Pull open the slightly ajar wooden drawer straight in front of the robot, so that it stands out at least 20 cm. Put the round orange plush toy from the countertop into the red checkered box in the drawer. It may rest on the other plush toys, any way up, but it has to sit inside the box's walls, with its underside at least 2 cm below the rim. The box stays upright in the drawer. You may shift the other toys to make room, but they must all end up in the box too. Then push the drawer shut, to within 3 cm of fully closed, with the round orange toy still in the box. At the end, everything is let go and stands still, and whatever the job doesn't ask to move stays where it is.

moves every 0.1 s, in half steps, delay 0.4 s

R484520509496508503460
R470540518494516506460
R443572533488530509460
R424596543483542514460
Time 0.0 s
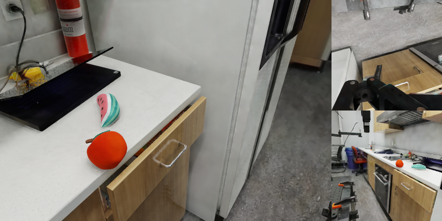C535 R589534342480597486430476432088e669454254

R413612550479548514461
R407620554477552513470
R405622557477552513480
R405624562477552513490
R409622562477552513500
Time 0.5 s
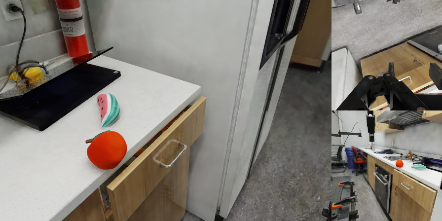C535 R580545347471595485422468446047e662449263

R412620566478552511500
R412618573481550510500
R411620579484548509500
R410624585484546509500
R408630589486546508500
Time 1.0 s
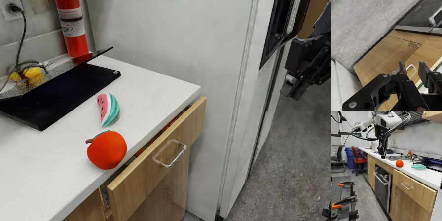C535 R561569355454587483414451484026e641443286

R407634590486546508500
R404634584485544510500
R400632578484542512500
R400628575486542513500
R415610567489536512500
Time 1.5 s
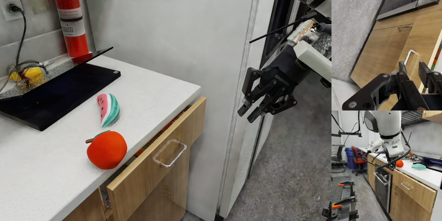C535 R545589366442581490419445519026e612448303

R428592561489530512500
R453558547494520511500
R471528536498512508500
R484506525499506506500
R486494517502504505500
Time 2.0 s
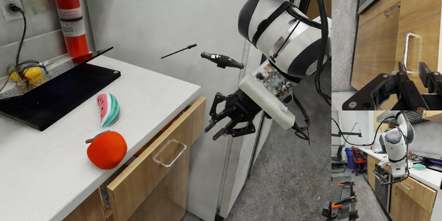C535 R531608374437577497429444542026e590460313

R488492514500504504500
R490492510500504504500
R493496508
R497498505
R499498502
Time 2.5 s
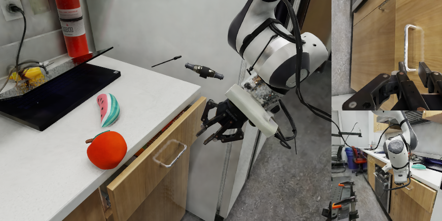C535 R528612378435576499432443545026e585466317

hold
hold
hold
hold
hold
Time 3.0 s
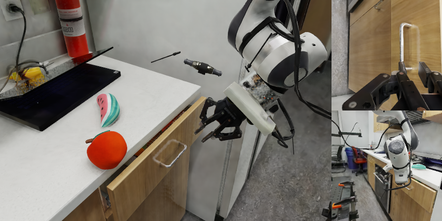C535 R528612379435576500433442546026e585466318

hold
R485518494
R468538492
R454558488
R447576489501496498500
R445582493
R446582495
R453572499
R459560500505498496500
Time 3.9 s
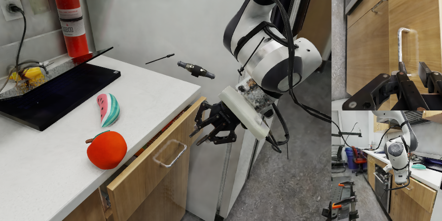C535 R522616377433574500434441547026e583470318

R469550503505498496500
R475542504505498496500
R485532506503498495500
R494524506504500493500
R500518504504500493500
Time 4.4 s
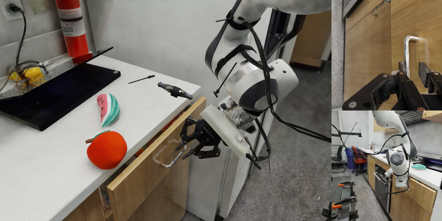C535 R513626375432574498434441547026e576478320

R501514503503500495500
R504512502503500495500
R504514502503500495500
R504512502503500495474
R502510501503500495474
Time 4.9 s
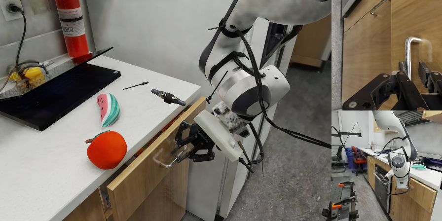C535 R511629375432574498434441546026e574482321

R500506500502500496476
R502502501501500498486
R512496495500500500491
R523496487500500500491
R547496473500500500491
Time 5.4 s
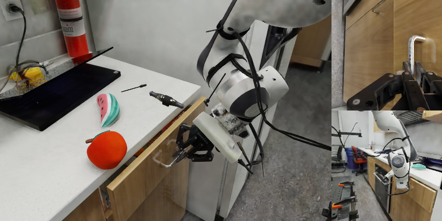C535 R511630375434575499433442546009e573482321

R570496456
R602496435
R628496417
R645496406
R653496399
R656496398
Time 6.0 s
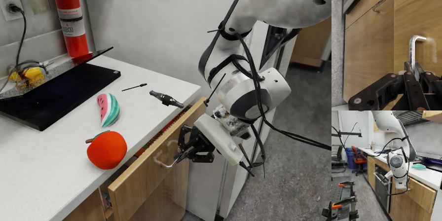C535 R515630373434575501434441545009e575480320

R656496398
R648496405
R639496412
R618496426
R599496440
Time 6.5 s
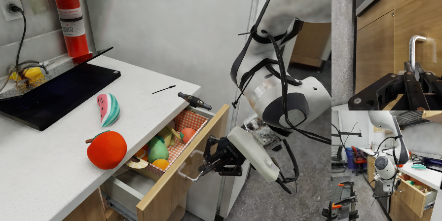C535 R533630360434575501433441545009e579474319

R571494457
R551494473
R536494483
R527494488
R526494489
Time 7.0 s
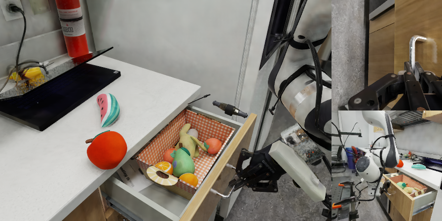C535 R549630349434575499432442545009e583469319

R526494489
R525494491
R522494494
R514494499
R505494503
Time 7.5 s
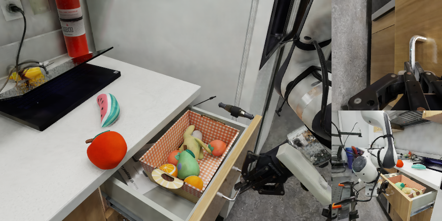C535 R551630348435576499432442545009e584469319

R498494508
R494494511
R494494511
R494494511
R494494511
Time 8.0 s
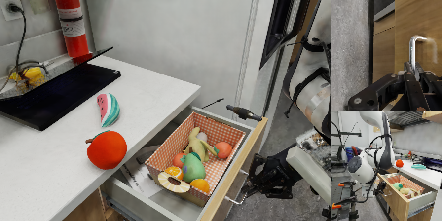C535 R554630346434576499432442545009e584468319

R494494511
R494494511
R494494511
R494494511
R496496507502500501518
R498496504502500501518
R498496504502500501518
R494500490499498502509
R508482477498494499500
R524462468498490499500
R528426465501480494500
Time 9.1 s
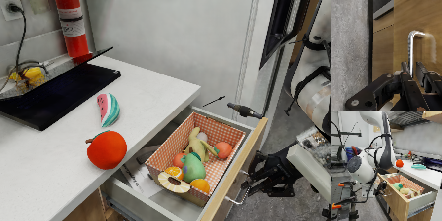C535 R556629349434576501433441546027e585467319

R522396464505474491500
R484382462509464487500
R448380458512456486500
R419384451514450483540
R405390445514446478540
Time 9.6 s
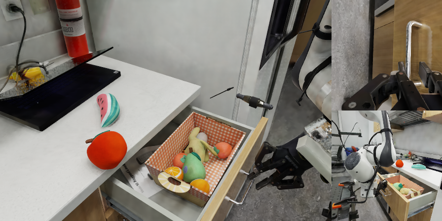C535 R562623351437578499429443541027e592462316

R397398443515446476540
R390402447515446476540
R385412453517446477540
R383420456517448477531
R384434457518448476521
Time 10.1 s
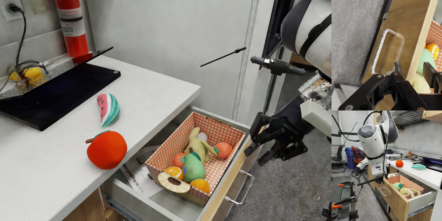C535 R553601350448585491415449512048e607448304

R389446457518448476512
R385454455516448475500
R380460453514448474500
R375464450513446473500
R370468449513446473500
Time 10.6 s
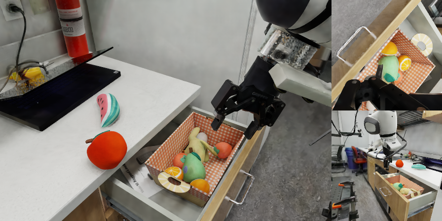C535 R533582349465593489411464473088e615444296

R368476450512446470500
R365480451513446468500
R362484452514444467500
R362484452514444467500
R377492451512452470500
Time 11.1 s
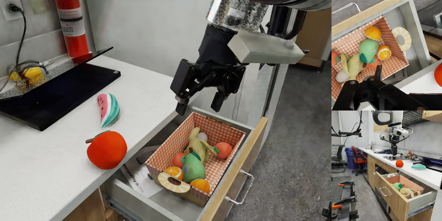C535 R514568348480598493421480442088e610445295

R390502451511458472500
R422518451505470478500
R446528450501478482500
R464534449496484486500
R474536447495488488500
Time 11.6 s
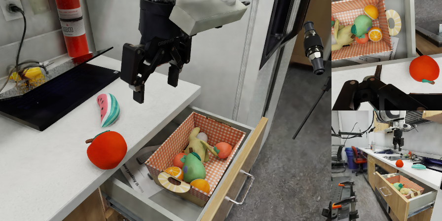C535 R497559348493600501437496423088e601449295

R478534445494488490500
R481532444494488490500
R481528451496488491500
R485520465497492494500
R492510482
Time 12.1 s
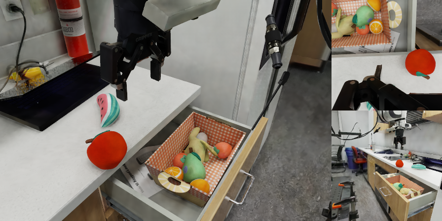C535 R492559347497600502441500420088e594452295

R497502496
R503496504
R504494505
R505496503
R505496503
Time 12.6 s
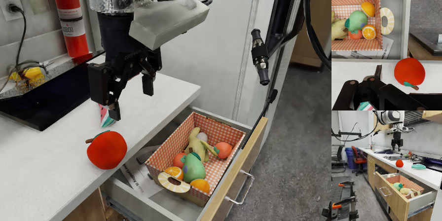C535 R490563341501600501444501417088e591454295

R505498498
R504498497
R503498495
R503498495
R503498495
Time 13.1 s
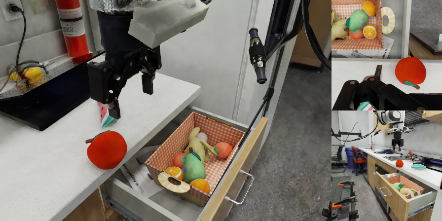C535 R490563342501600501444501417088e591454295

R503498495
R503500495
R503502495
R502502496
R502502496
hold
